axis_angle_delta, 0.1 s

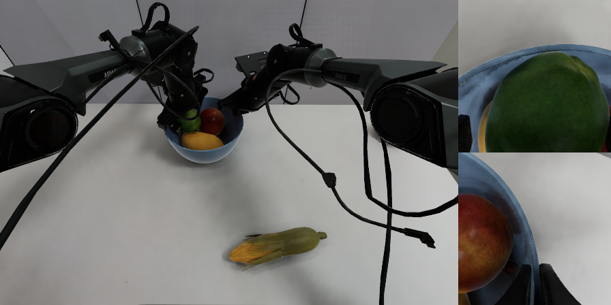R 518 -41 97, 40 39 -83, 49 -85 -16, 4. L 482 90 101, 24 6 -97, 85 -49 18, 83. Camera 10 -22 521, 65 0 -76, 1 -100 0

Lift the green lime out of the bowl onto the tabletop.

right position: 0.0 0.0 0.0; rotation: 0.01 -0.47 0.88 0.1; gripper: 0.0
left position: 0.4 0.1 -0.5; rotation: -0.46 -0.76 -0.45 0.8; gripper: 8.2
